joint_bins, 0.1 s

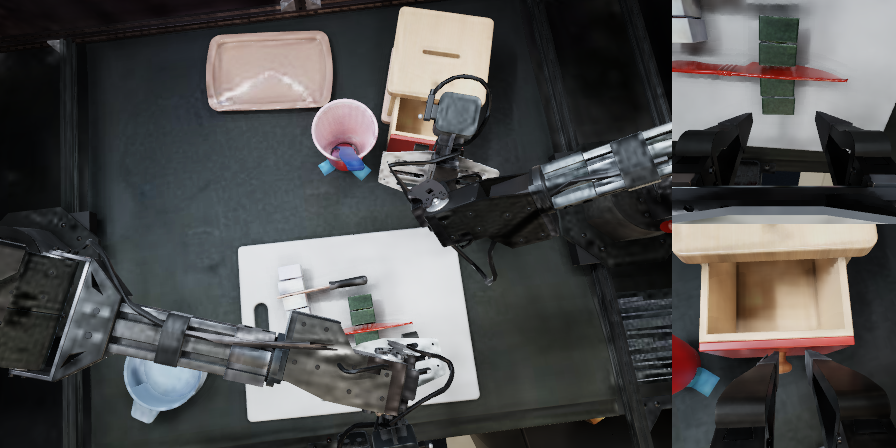R joints 5 9 30 -38 73 131, 101 -171 90, 61 -19 -77, -29 -96 0, 20. L joints -20 40 -31 0 78 65, -183 -46 83, -1 -3 -100, 9 -100 3, 61. Camera -111 -7 714, 19 -1 -98, -12 -99 -1

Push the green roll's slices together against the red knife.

122 126 131 125 124 125 81 128 130 129 129 126 128 255
